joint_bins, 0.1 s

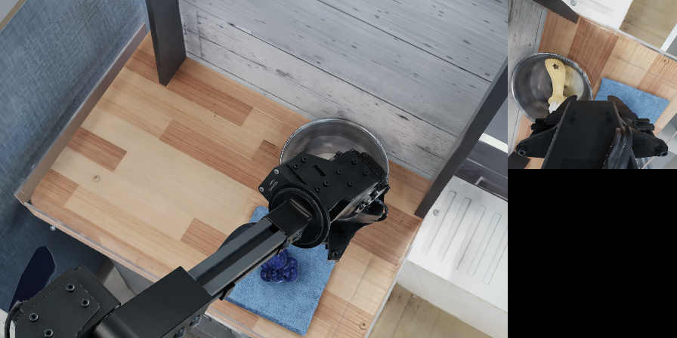R joints -14 13 20 8 50 47, 323 -66 69, 14 6 -99, -90 -40 -16, 34. Camera 80 -112 770, 33 18 -93, 49 -87 0

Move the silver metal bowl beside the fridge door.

130 131 131 129 122 129 169
